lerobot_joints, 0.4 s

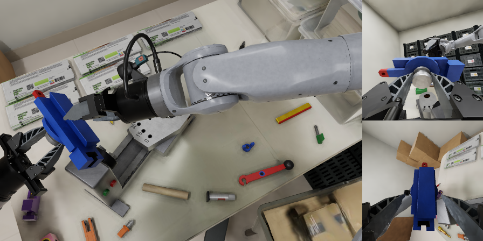R joints 5 -38 -17 -114 154 8 -9, 436 58 302, 37 83 -41, 21 -50 -84, 82. L joints 27 -36 10 -69 -102 -48 -72, 446 119 265, 17 -94 29, -97 -21 -11, 40. Camera 117 23 809, 41 -21 -89, -47 -89 0
{"right_j1.pos": 5.4, "right_j2.pos": -38.2, "right_j3.pos": -16.9, "right_j4.pos": -114.4, "right_j5.pos": 154.4, "right_j6.pos": 8.2, "right_j7.pos": -8.6, "right_grip.pos": 99, "left_j1.pos": 26.5, "left_j2.pos": -35.8, "left_j3.pos": 9.8, "left_j4.pos": -69.3, "left_j5.pos": -102.5, "left_j6.pos": -47.5, "left_j7.pos": -72.3, "left_grip.pos": 48}

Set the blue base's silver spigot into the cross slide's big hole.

{"right_j1.pos": 5.4, "right_j2.pos": -38.2, "right_j3.pos": -16.9, "right_j4.pos": -114.4, "right_j5.pos": 154.4, "right_j6.pos": 8.2, "right_j7.pos": -8.6, "right_grip.pos": 99, "left_j1.pos": 26.4, "left_j2.pos": -35.0, "left_j3.pos": 9.6, "left_j4.pos": -69.5, "left_j5.pos": -102.7, "left_j6.pos": -47.6, "left_j7.pos": -72.2, "left_grip.pos": 0}
